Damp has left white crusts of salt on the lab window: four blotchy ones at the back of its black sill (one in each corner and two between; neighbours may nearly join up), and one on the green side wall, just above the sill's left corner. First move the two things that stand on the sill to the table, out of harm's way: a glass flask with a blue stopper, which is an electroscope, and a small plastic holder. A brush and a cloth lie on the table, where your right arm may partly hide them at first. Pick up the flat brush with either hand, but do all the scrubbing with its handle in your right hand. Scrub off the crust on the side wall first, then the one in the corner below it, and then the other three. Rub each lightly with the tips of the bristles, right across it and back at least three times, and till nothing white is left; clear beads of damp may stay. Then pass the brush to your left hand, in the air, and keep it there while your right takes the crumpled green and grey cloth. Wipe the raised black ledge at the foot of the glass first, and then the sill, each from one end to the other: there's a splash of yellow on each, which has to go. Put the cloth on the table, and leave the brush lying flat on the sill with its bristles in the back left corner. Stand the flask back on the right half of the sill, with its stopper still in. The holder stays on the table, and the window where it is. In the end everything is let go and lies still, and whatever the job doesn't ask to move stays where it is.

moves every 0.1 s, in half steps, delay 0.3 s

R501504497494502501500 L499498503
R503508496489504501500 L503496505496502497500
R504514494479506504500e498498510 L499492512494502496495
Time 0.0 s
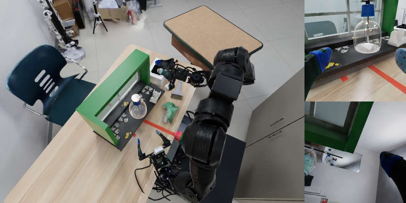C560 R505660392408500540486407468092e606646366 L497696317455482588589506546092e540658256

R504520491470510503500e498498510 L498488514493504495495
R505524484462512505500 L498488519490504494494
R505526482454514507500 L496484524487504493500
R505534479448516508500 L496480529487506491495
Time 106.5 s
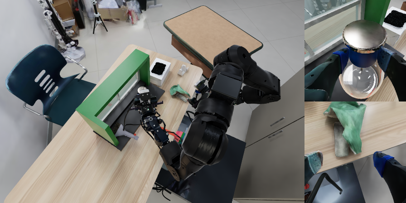C560 R558713381449567554571497571072e617635339 L492683367478531593597502522041e528663273

L507500510
L500504504
L501500506
L503498505
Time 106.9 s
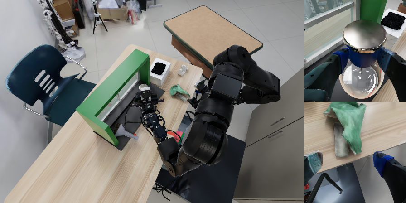C560 R558713381449567554571497571072e617635339 L493684371481529594598502520041e526663276

L503496505
L503496505
L503496505
L504498504
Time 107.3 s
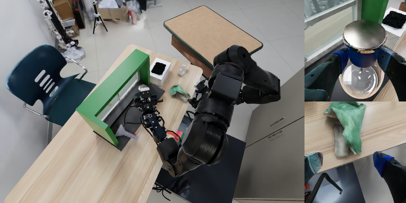C560 R558713381449567554571497571072e617635339 L492685371480529594598502520041e526663276

L504500503
hold
hold
hold
L500498500500500500532
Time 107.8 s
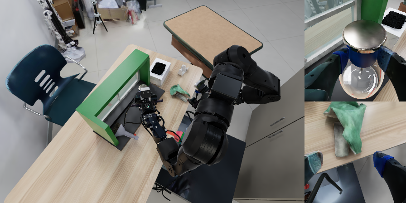C560 R558713381449567554571497571072e617635339 L492685371481529594598502520041e525663276

L500500500500500500532
L500500500500500500525
L500502500499500498507
hold
hold
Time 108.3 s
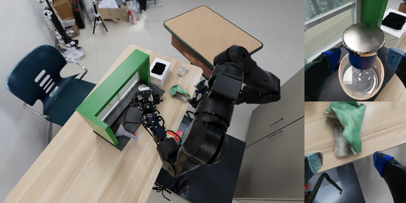C560 R558713381449567554571497571072e617635339 L492684371481528594598502520069e525663276

hold
L503498492
L504494485
L506488468
L507492452
L510488435
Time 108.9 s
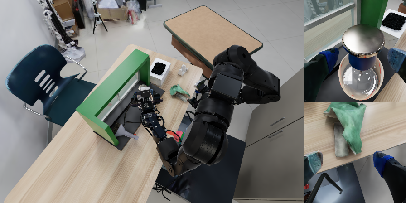C560 R558713381449567554571497571072e617635339 L493682371481527594598502519072e526663275

L513484427
L512486429
L512492438
L511498454
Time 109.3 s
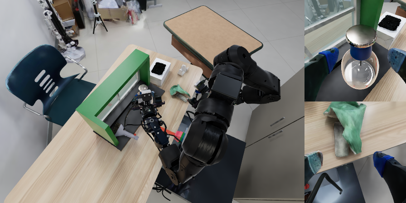C560 R558713381449567554571497571072e617635339 L494677361480526594598502520072e528662267

L508500467
L505502482
L502504490
L502504495
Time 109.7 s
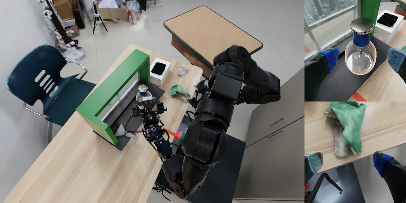C560 R558713381449567554571497571072e617635339 L496675353480527594598502520072e530659259

L502504495
L502504495
L500502496
hold
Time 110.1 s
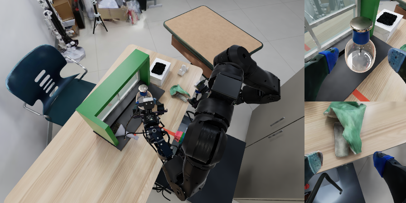C560 R558713381449567554571497571072e617635339 L496675352480528594598502520072e531659258

hold
hold
hold
hold
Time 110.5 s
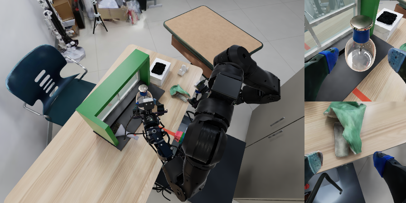C560 R558713381449567554571497571072e617635339 L496675352480528594598502520072e531658257

hold
hold
hold
hold
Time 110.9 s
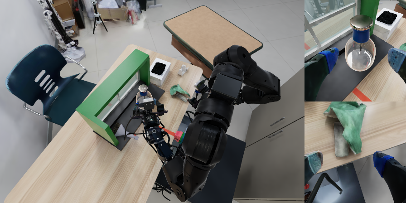C560 R558713381449567554571497571072e617635339 L496676352481528594598502520072e531658257

hold
hold
hold
hold
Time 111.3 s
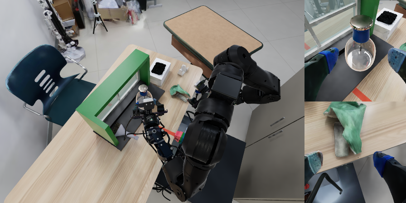C560 R558713381449567554571497571072e617635339 L496676352481528594598502520072e531658257

hold
hold
hold
hold
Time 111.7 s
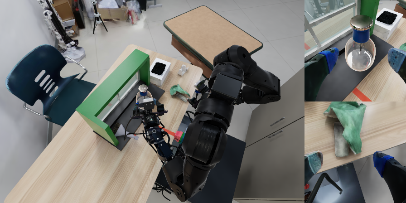C560 R558713381449567554571497571072e617635339 L496676352481528594598502520072e531658257

done
